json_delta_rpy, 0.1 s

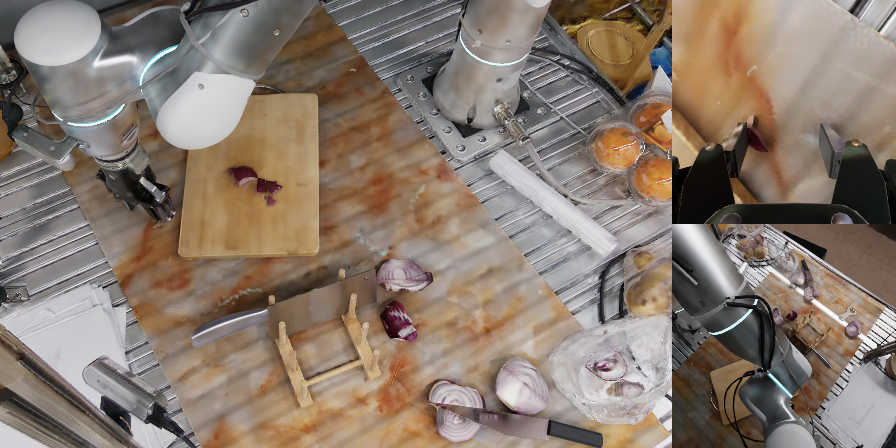R 641 -47 14, 0 1 -100, 53 -85 -1, 56. Camera 642 543 999, -25 -38 -89, -88 48 4

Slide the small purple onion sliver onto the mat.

{"arm": {"position": {"x": 0.7, "y": -3.8, "z": 0.0}, "rotation": {"roll": -0.3, "pitch": 0.1, "yaw": -4.2}}}
